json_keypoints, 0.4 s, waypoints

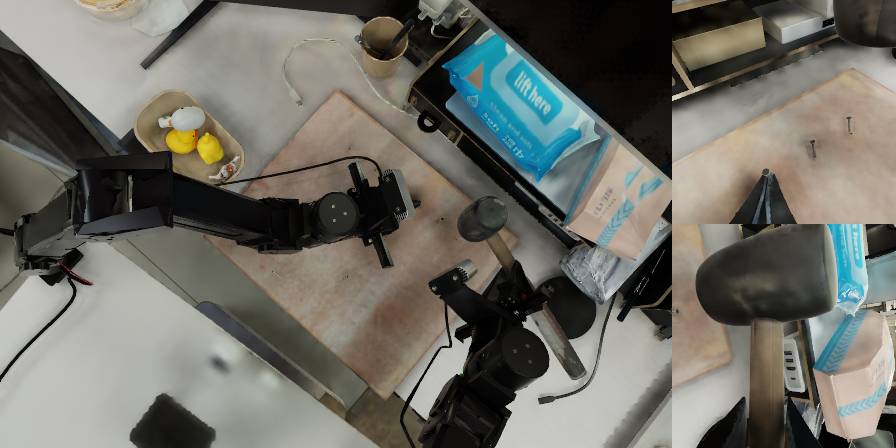R 407 -252 144, 83 24 -51, 55 -21 81, 20. L 419 -83 39, 77 -50 -40, -55 -84 0, 1. Camera 180 -122 1022, 14 11 -98, 64 -77 0
{"right": {"points": [308.0, -280.8, 204.6, 396.3, -247.7, 127.6, 418.5, -256.2, 160.0]}, "left": {"points": [326.9, -23.3, 86.9, 413.6, -91.9, 39.2, 424.9, -74.6, 39.3]}}

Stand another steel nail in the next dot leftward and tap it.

{"right": {"points": [308.0, -280.7, 204.5, 401.8, -249.9, 135.6, 412.9, -254.1, 151.7]}, "left": {"points": [328.8, -29.7, 83.7, 415.1, -98.1, 35.1, 426.1, -81.4, 35.2]}}
